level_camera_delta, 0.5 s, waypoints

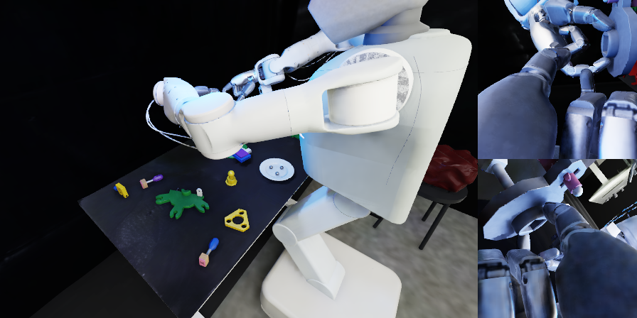R -34 389 877, -40 79 -46, 78 2 -63, 31, tips -48 -75 201, -47 -118 202, -26 -75 100, -5 -78 93, 13 -85 83. L -81 342 845, 92 17 35, -37 67 64, 23, tips -42 80 195, -42 110 195, -25 77 99, -4 79 94, 15 84 84. Camera 622, 0 62 79, 100 0 0

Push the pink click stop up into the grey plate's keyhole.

R500507499500500500469t500501500i500500500m500500500l500500500 L500500500500500500502i500500500
